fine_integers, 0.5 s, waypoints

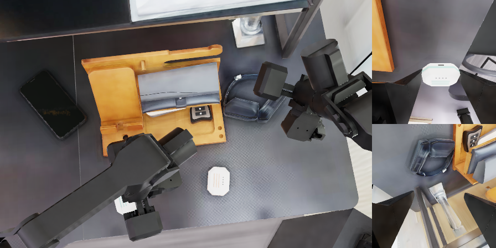R 355 -266 149, 53 20 -82, 28 88 39, 85. L 196 73 69, -9 24 -97, -99 -13 6, 57. Camera 100 -26 961, 25 -4 -97, -17 -99 0
35482,-26584,14852,5203,25432,4320,8462,19600,7305,6853,-22492,19886,3516,5716

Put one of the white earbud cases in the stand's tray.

35433,-26498,14873,5197,25449,4334,8600,24135,2280,7540,-12103,26609,640,5215
